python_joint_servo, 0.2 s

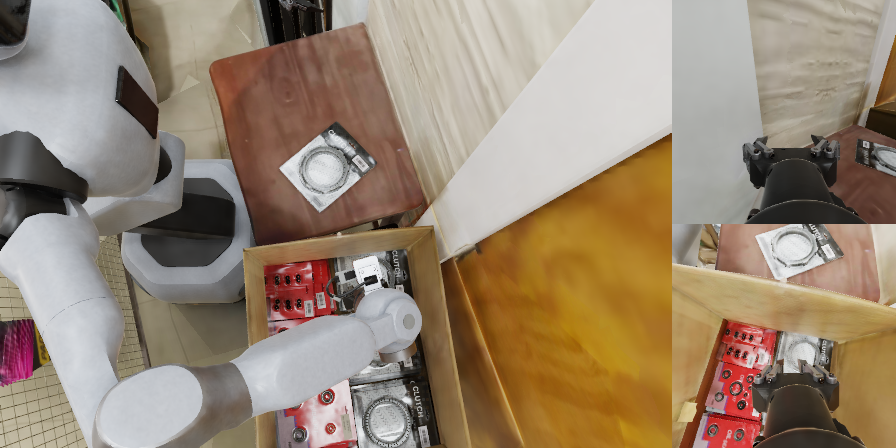R joints -126 -44 67 84 39 4 -62, 474 -276 1, -8 26 -96, 95 30 1, 29. L joints 101 -61 -72 -134 -41 34 21, 418 331 154, 92 -26 -30, -27 -96 1, 90. Camera 422 -354 976, 0 22 -98, 100 -2 0
right.servo_j([-2.198, -0.760, 1.169, 1.468, 0.687, 0.071, -1.082])
right.gripper.move(0.029)
left.servo_j([1.756, -1.063, -1.255, -2.347, -0.709, 0.597, 0.360])
left.gripper.move(0.090)

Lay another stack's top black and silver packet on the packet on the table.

right.servo_j([-2.333, -0.803, 1.164, 1.416, 0.668, 0.097, -0.978])
right.gripper.move(0.030)
